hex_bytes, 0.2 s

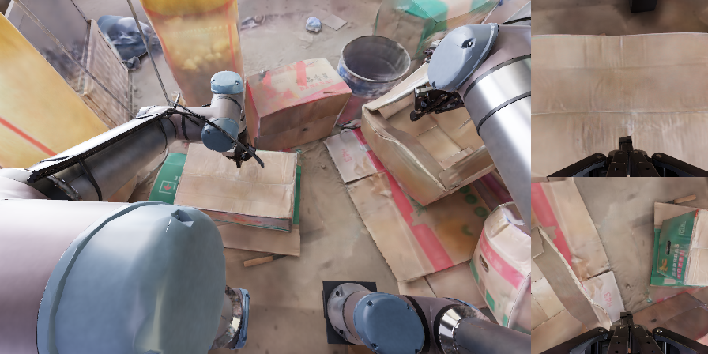R 378 440 378, -14 98 15, -99 -15 6, 0. L -104 675 370, -2 99 -16, -99 1 16, 0. Camera 945, -1 91 42, 100 1 0

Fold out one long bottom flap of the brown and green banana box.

800800800800800800FFD81B80380A8048067EDFF2
